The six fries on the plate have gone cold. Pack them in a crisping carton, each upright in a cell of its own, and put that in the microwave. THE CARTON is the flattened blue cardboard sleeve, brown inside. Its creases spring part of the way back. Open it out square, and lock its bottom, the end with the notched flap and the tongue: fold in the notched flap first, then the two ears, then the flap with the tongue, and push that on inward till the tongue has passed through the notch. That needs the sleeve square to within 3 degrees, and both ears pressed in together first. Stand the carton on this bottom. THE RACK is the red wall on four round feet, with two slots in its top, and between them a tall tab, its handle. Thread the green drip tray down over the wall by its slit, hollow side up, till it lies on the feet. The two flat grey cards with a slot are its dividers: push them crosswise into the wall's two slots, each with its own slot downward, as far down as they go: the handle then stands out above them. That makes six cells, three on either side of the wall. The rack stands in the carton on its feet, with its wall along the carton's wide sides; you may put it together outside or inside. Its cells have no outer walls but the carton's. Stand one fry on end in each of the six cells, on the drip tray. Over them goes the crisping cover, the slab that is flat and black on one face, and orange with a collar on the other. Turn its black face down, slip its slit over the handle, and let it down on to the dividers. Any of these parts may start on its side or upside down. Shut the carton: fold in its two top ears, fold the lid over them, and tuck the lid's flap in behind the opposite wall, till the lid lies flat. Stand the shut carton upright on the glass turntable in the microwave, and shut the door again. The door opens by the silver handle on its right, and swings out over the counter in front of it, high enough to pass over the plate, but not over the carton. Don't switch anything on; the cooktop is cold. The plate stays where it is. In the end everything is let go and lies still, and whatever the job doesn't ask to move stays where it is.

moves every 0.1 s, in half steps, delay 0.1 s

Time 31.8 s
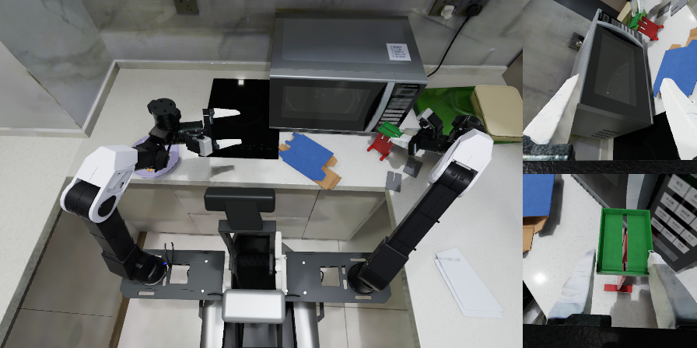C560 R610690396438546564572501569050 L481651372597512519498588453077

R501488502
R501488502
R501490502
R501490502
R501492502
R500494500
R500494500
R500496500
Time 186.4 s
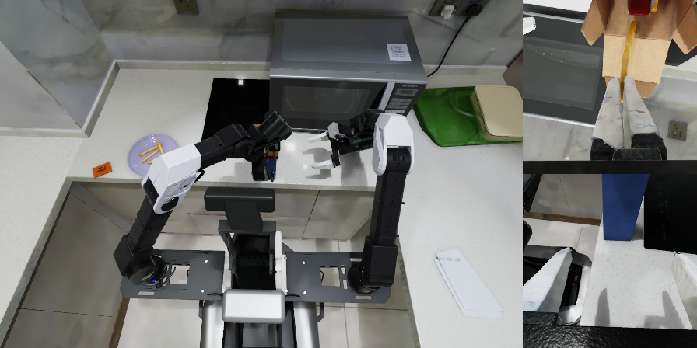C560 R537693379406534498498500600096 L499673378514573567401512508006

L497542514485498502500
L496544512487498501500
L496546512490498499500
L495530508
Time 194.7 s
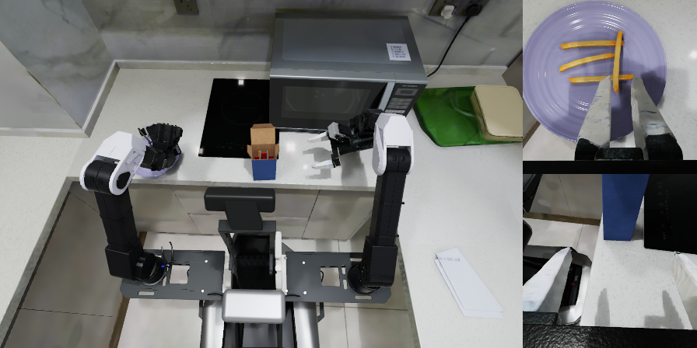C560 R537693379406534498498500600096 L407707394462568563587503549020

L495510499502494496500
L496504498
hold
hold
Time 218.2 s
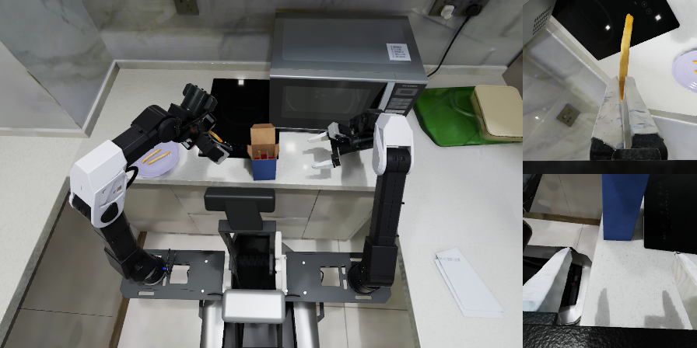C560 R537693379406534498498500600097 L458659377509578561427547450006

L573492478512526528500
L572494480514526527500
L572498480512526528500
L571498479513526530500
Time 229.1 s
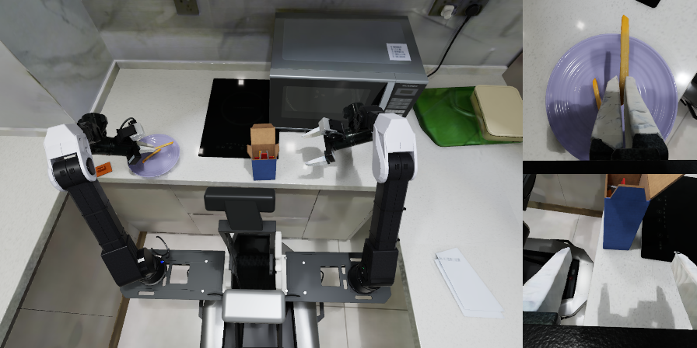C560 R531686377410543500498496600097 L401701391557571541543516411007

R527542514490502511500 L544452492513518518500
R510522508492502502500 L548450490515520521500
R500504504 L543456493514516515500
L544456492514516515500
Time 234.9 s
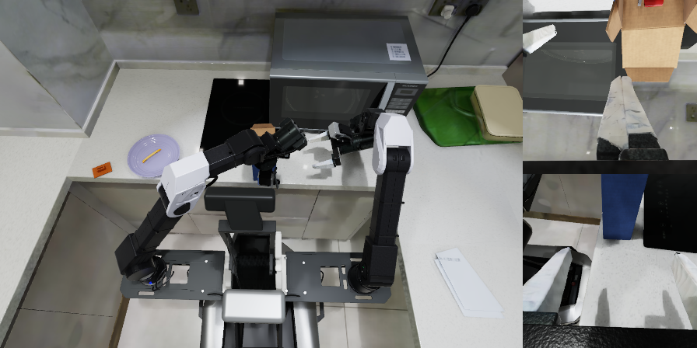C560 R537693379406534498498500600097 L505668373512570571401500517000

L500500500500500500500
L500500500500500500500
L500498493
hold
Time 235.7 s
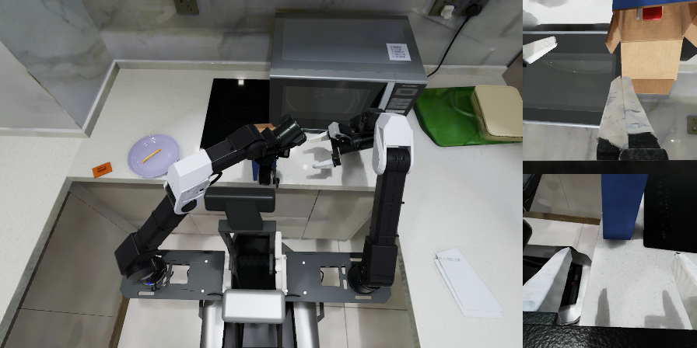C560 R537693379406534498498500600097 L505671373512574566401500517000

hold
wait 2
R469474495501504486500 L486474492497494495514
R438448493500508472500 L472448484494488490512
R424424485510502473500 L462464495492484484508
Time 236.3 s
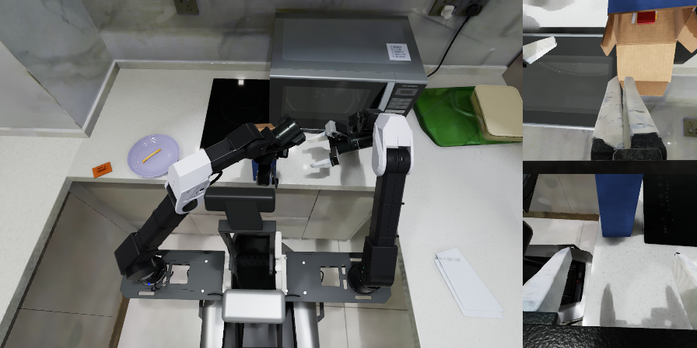C560 R534693380409541499502506600097 L503670372510576564401501514009

R431420483513500476500 L457494507492482479500
R445438486508502479500 L449514507492482486500
R445442491507502480500 L448518506490482487500
R444442492505504476500 L451518504490480483500
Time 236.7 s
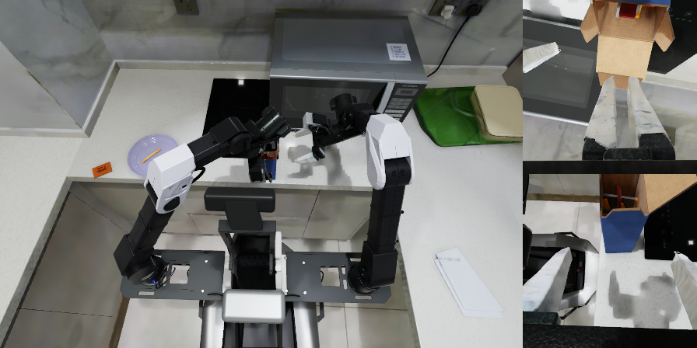C560 R522682378418557503505503600097 L495668373512578561401515501013

R444444489504502479500 L450514506491480485500
R443444490505502481500 L450512506491482485500
R441448491501504478500 L451514508491482482500
R442452493502502480500 L453514507492482484500
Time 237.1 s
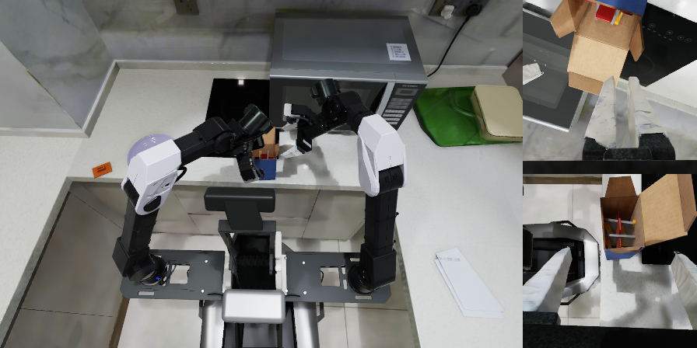C560 R512672376428569506510501600097 L487672374514581557404526487013

R463476496501500490500 L444516508490478483500
R484500500 L437520507487474478500
R501510502 L429522510486472476505
R504506502 L427522511486472476505
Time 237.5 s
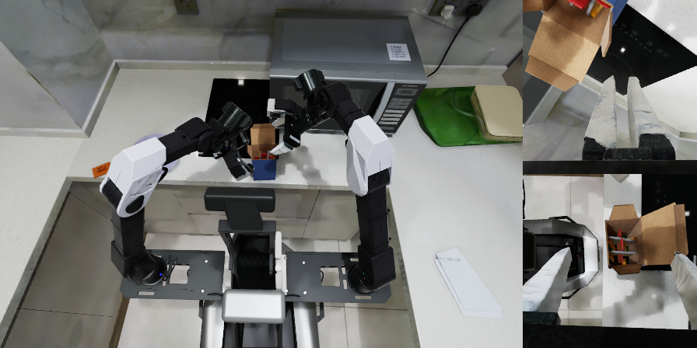C560 R506667375432573507509499600097 L476676375518583552413538469014

R504504502 L428524513487470478500
R504504502 L428524513488470477500
R504502502 L432524510487472475500
L429522510486472476500
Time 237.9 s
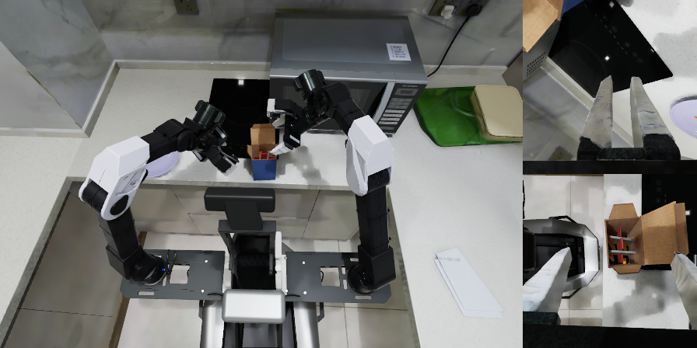C560 R506667375433574507509499600097 L465680377522585548426547451018

L427522511486472476500
L428522513487470475500
L428524513487470478500
L430524512487472478500
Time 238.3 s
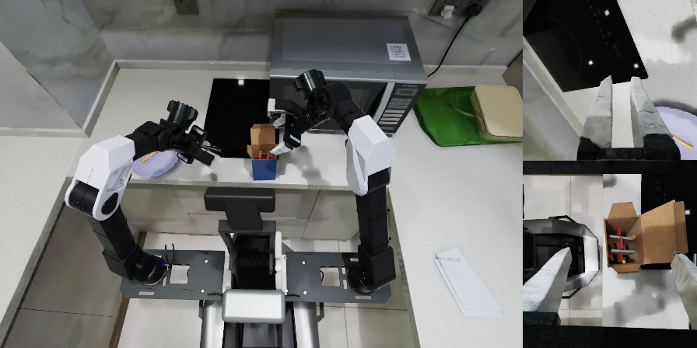C560 R506667375433574507510499600097 L452685380529585544447553433018

L430524512486470476505
L430526512486470476505
L430528512486470476500
L430530512484470477500
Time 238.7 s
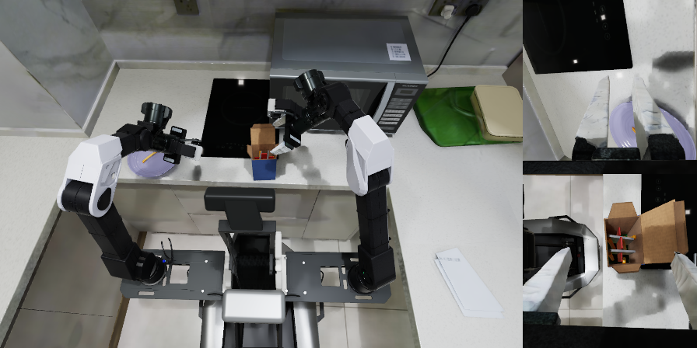C560 R506667375433574507510499600097 L438689382536583543474553419022

L428528513484472477500
L428528513486472476500
L428528513486470476500
L430530512484470477500
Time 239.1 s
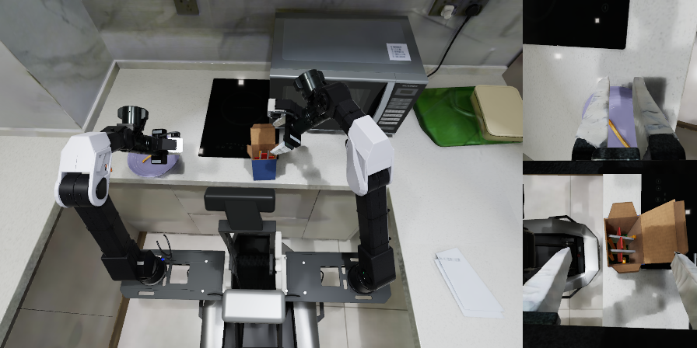C560 R506667375433574507510499600097 L425694384543580541500546411022

L431528513486470476500
L431528513485470474500
L431526513486472476500
L431526513486472476500
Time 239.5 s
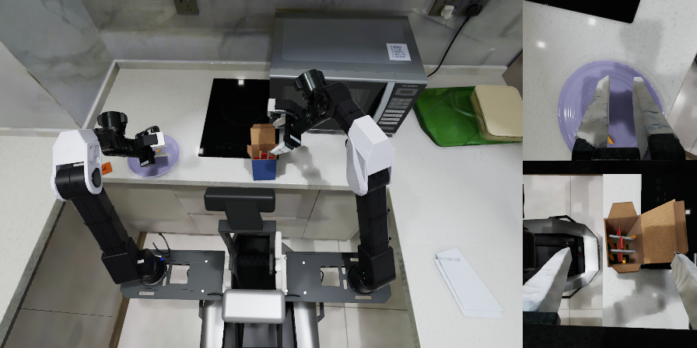C560 R506667375433574507510499600097 L414698386548577542522536409022

L430528512485472474500
L430528512483472475500
L434526511485472479500
L446520511489478481500
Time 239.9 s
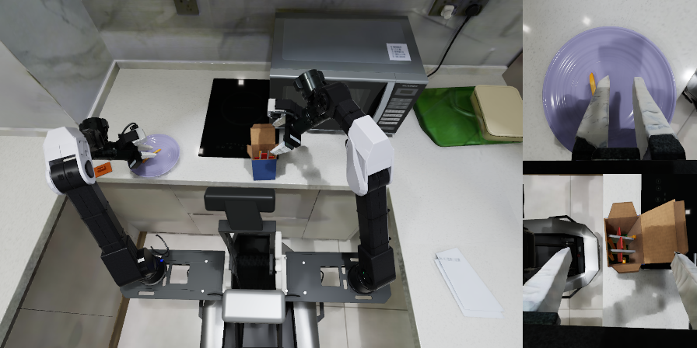C560 R506667375433574507510499600097 L400703388553572544545520413022

L458516508491482485500
L475510505495490491500
L480508502496492493500
L480508505496492493500
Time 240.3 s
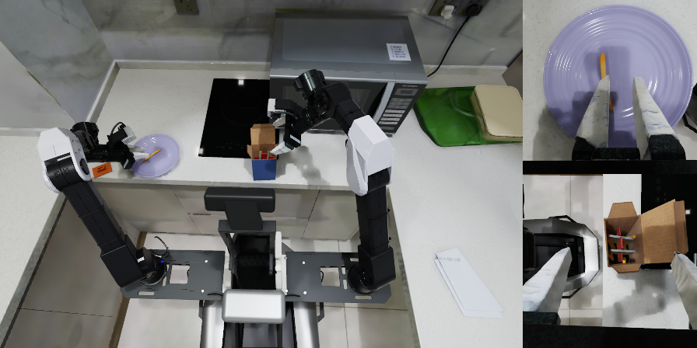C560 R506667375433574507510499600097 L392707390555569546557509419022

L477510504496492493500
L483508503496492493500
L485506502496492493500
L486506504497494495500
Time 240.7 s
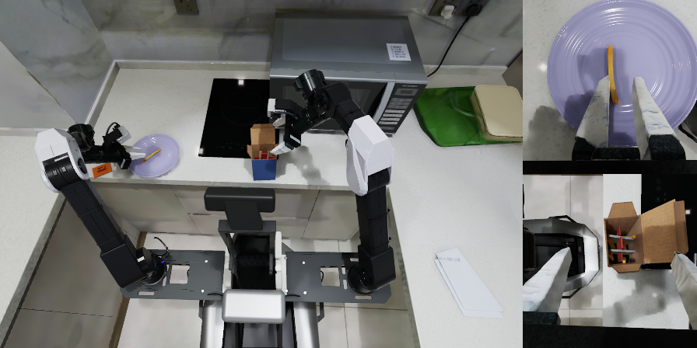C560 R506667375433574507510499600097 L388708391556568548562504422022

L485506502495494496500
L488506503495494496500
L492504502
L497502502
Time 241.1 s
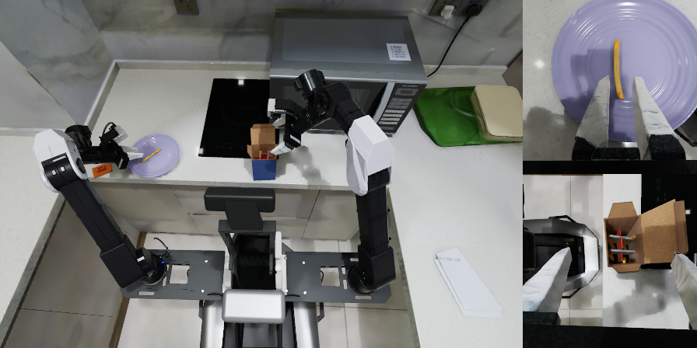C560 R506667375433574507510499600097 L386709391556567548565501424022

hold
hold
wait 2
L505522501507488491500
L509538504512480488500
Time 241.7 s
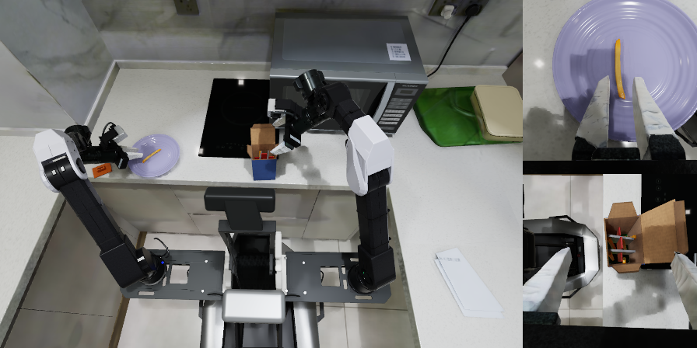C560 R506667375433574507510499600097 L385709392556566550567501425022

L511540496508484490500
L510530497508488493500
L507526500507490496500
L508526498504492495500
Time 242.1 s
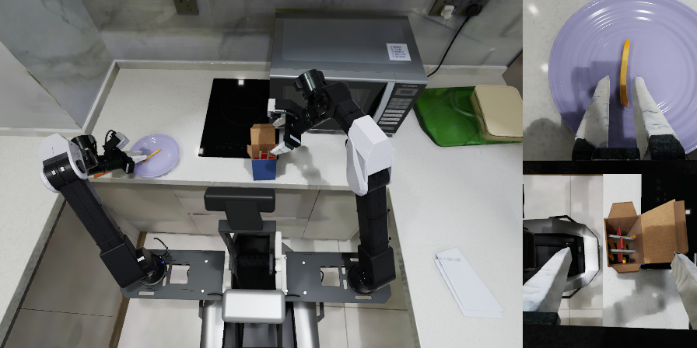C560 R506667375433574507510499600097 L386716393553559561575500434022

L509522499502494496500
L509516499
L507514500
L504516500
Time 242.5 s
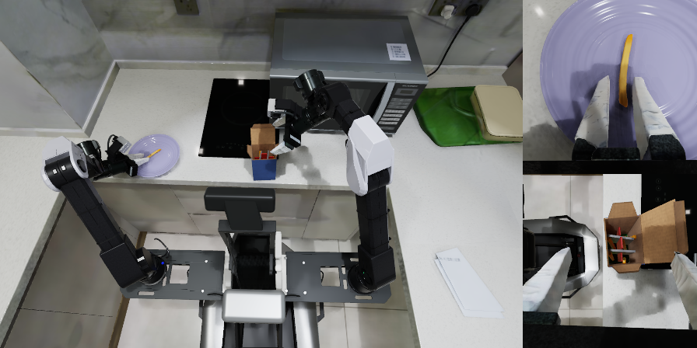C560 R506667375433574507510499600097 L387719393552556564578500437022

L504518500
L504516500
L504510500502500499495
L504504500502500499495
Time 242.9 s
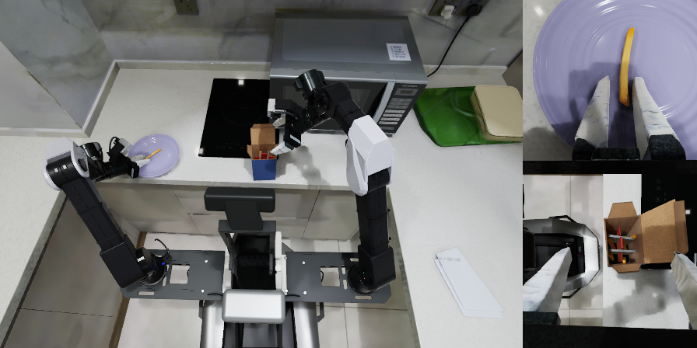C560 R506667375433574507510499600097 L387722393552556565578500437021

L503504498500500500490
L503504498498500501491
L503504498498500501493
L502504499
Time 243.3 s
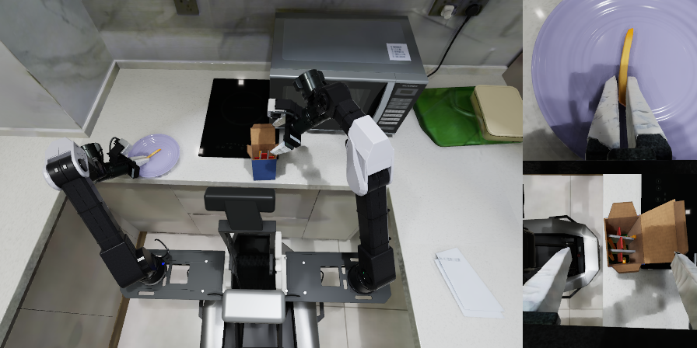C560 R506667375433574507510499600097 L387722393552555565578500437010

hold
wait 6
R520518502501496509500 L499490503501500502495
R543538505502494520500 L497478507504500502495
R558544507500498519500 L495470508507500503495
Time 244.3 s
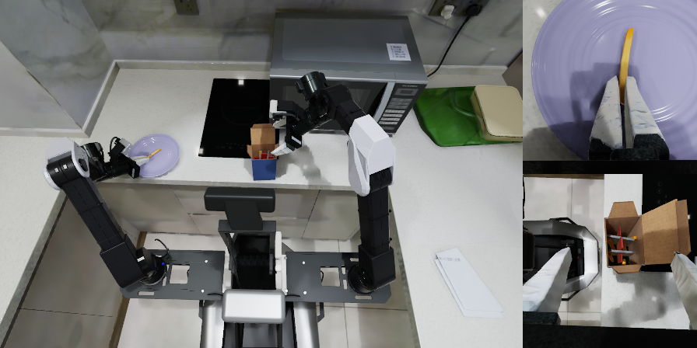C560 R507670376429571505507499600097 L387722393551556565578501438007

R561538505501498521500 L500450507507502503505
R560534506503496524500 L506430506508506505500
R558540507499498522500 L507424508510506506500
R556544508499498522500 L521426504512512512500
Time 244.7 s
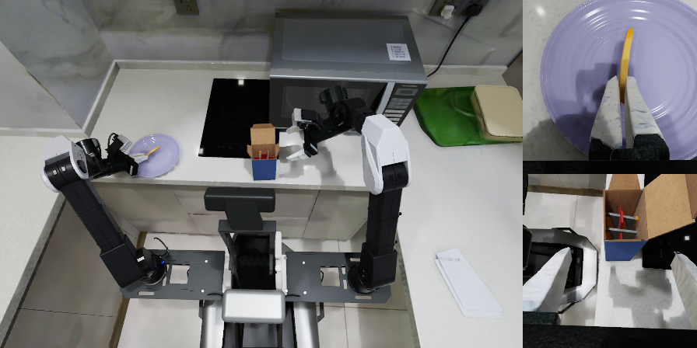C560 R518678377419559503503500600097 L388715393551557564577502437007

R557550510500496523500 L534428498513518518500
R557550510496498521500 L538428498513518518500
R557554510494498522500 L538434498513518518500
R557556510495496524500 L542438496514520520500
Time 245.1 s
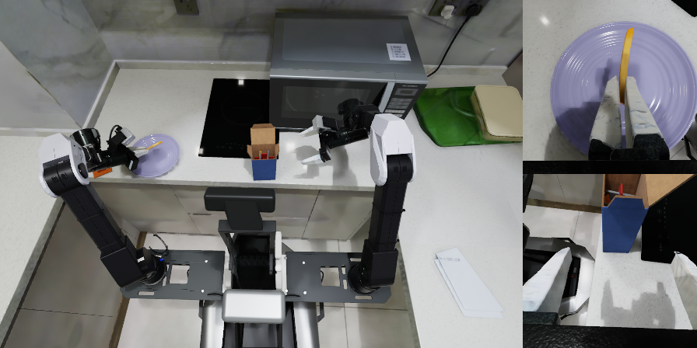C560 R528685378411545500499497600097 L394705392551560562570514430007

R556556511493498520500 L542444496513518518500
R535538512493502511500 L546440496514520520500
R512520509493502504500 L552436494516524523500
R500502504 L538448498514518515500
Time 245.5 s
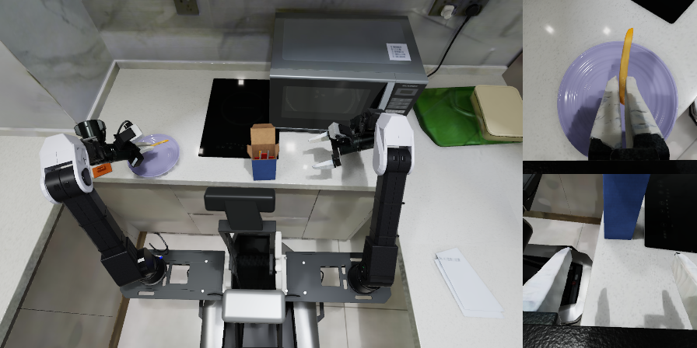C560 R537693379406535498498500600097 L402696390549564559557527422007

R497498502 L540448497515520517500
R498498501 L547446493514524524500
L542454496511518514500
L543448498514518515500
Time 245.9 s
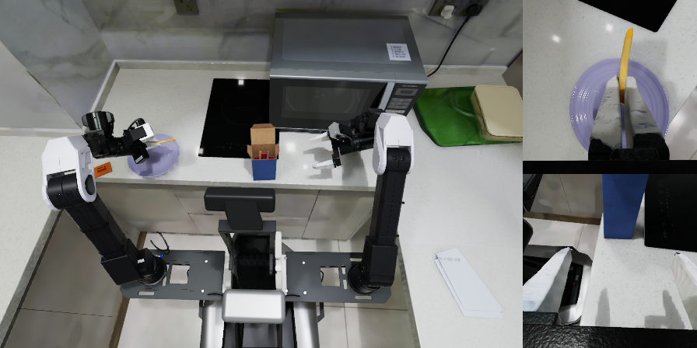C560 R537693379406534498498500600097 L410689388548568556541539418007

L550448494514522524500
L542460496511518514500
L544452495515520514500
L549452492515524521500
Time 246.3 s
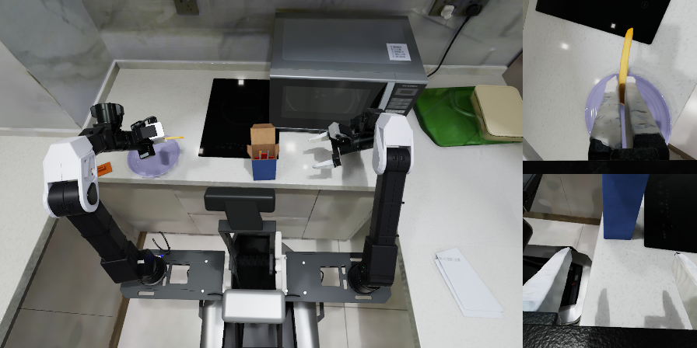C560 R537693379406534498497500600097 L417683387545571555525548416007

L566446489515528526500
L567440491518528526500
L568444490517530525500
L567450491515530526500
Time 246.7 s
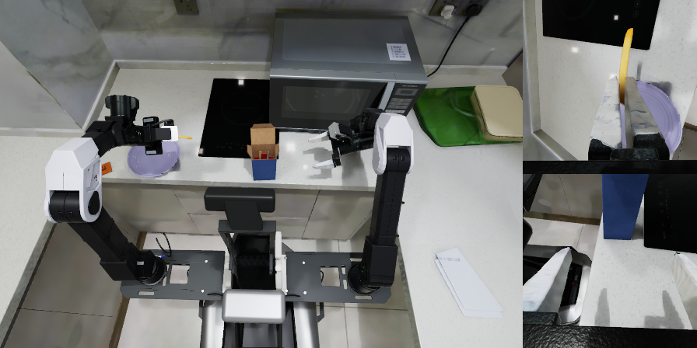C560 R537693379406534498497500600097 L426677385540575553504556417007

L566452489515528526500
L567454488516530523500
L569456487516530523500
L567458488514528524500
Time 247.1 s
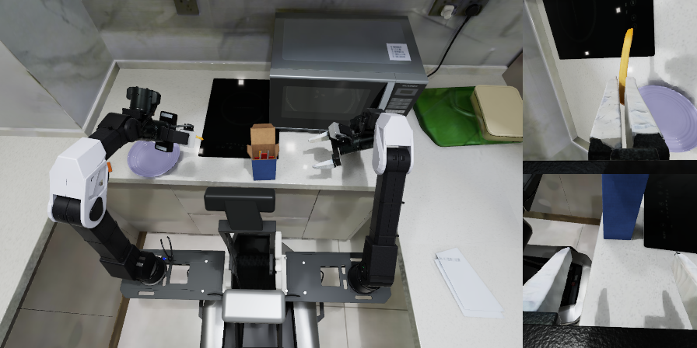C560 R537693379406534498497500600097 L439670383533579552473560425007

L569460487514530524500
L567464488514530524500
L567468488514530524500
L569474487513530525500
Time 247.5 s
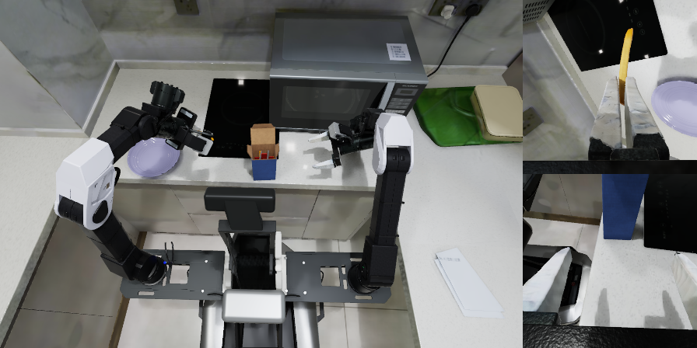C560 R537693379406534498497500600097 L449665381527580553451559436007

L569476487512528523500
L569478487512528523500
L569480487513530525500
L569484487512530523500
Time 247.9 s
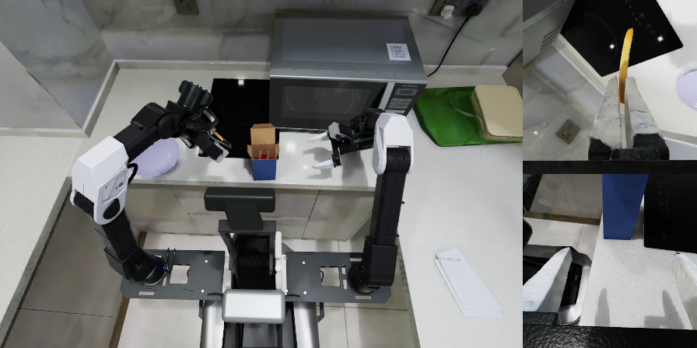C560 R537693379406534498497500600097 L462661378519581556426549454007

L569486487512528523500
L566488486512528523500
L568492485510530524500
L566494486510528524500
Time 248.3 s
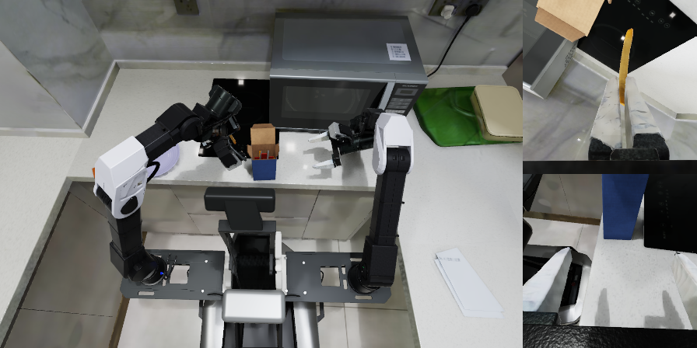C560 R537693379406534498497500600097 L473660376513580559410535473007

L565498487511526522500
L558500488509524518500
L545500489505518513500
L535500493505514509500
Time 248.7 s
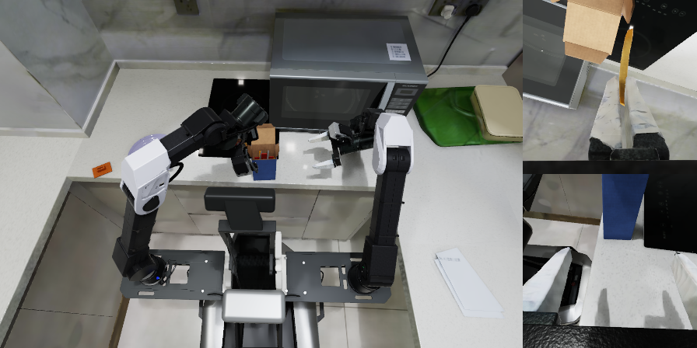C560 R537693379406534498497500600097 L483661374509578562403521489007

L529502494504512507500
L523502496503510505500
L520502495502508503500
L518502494502508503500
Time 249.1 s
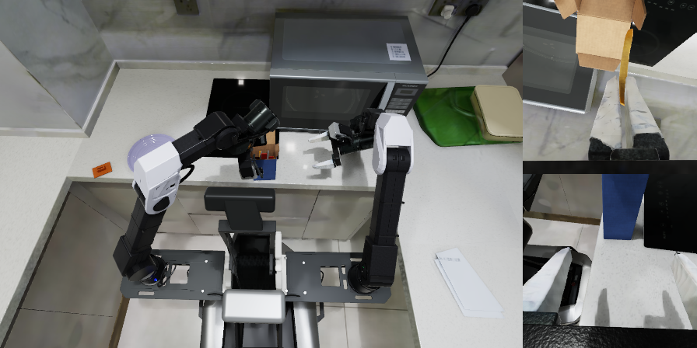C560 R537693379406534498497500600097 L489662373508576564401513497007

L519500496502508503500
L519500496502508503500
L515500498501506502500
L510498497
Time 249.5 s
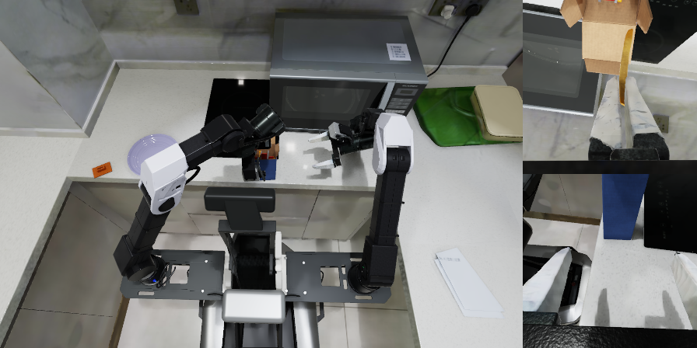C560 R537693379406534498497500600097 L491663372507576565400508501007

L506496499
L503494498
L503494498
L502494499
L503492498
L502494499
hold
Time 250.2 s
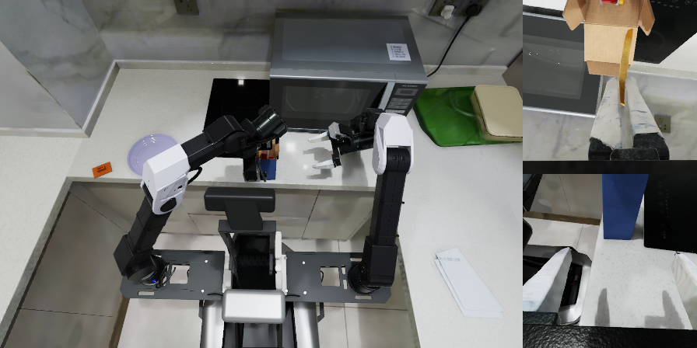C560 R537693379406534498497500600097 L492664372507576565400508502007

hold
hold
L501522502497502502500
L503546501493504504500
